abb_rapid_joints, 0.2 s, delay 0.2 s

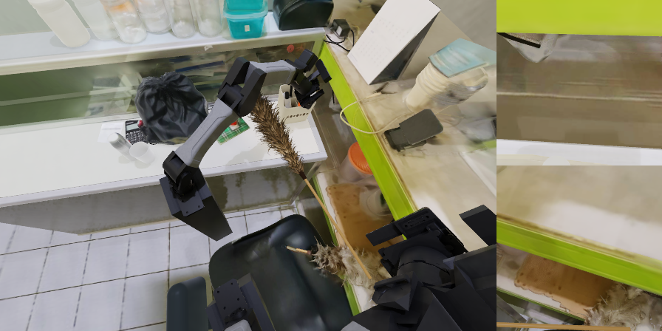R joints -1 72 72 -41 -1 -1, 339 -214 383, 76 0 -65, 0 -100 0, 74. L joints 17 156 131 -24 19 25, 619 354 112, 68 -14 -72, -26 -97 -5, 52. Camera 87 -91 778, 21 39 -90, 88 -47 0
T_ROB_R: MoveAbsJ [-1.1,72.0,72.2,-41.1,-0.7,-0.9], vmax, fine, tool0;
T_ROB_R: g_MoveTo 74.0;
T_ROB_L: MoveAbsJ [16.6,156.0,130.7,-24.2,19.2,25.5], vmax, fine, tool0;
T_ROB_L: g_MoveTo 51.8;

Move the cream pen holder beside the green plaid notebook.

T_ROB_L: MoveAbsJ [16.5,153.6,130.8,-23.3,18.7,25.8], vmax, fine, tool0;
T_ROB_L: g_MoveTo 12.9;
